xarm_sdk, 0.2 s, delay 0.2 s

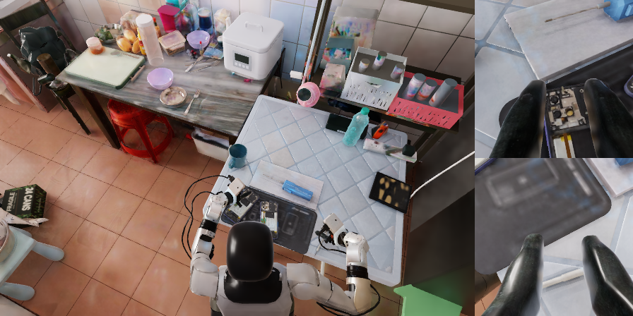R 210 -276 90, 56 43 -71, 62 -79 1, 26. L 400 4 76, 54 -72 -44, -80 -60 -1, 27. Camera -160 27 1158, 55 1 -83, -1 -100 -2
right.set_servo_cartesian([210.4, -276.2, 90.3, 179.4, -44.8, 38.5])
right.set_gripper_position(271)
left.set_servo_cartesian([400.1, 4.2, 75.7, -178.7, -63.8, -54.7])
left.set_gripper_position(277)

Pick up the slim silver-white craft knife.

right.set_servo_cartesian([204.3, -281.8, 92.1, 178.5, -40.8, 57.6])
right.set_gripper_position(267)
left.set_servo_cartesian([400.2, 4.1, 75.9, -178.6, -63.8, -54.8])
left.set_gripper_position(271)
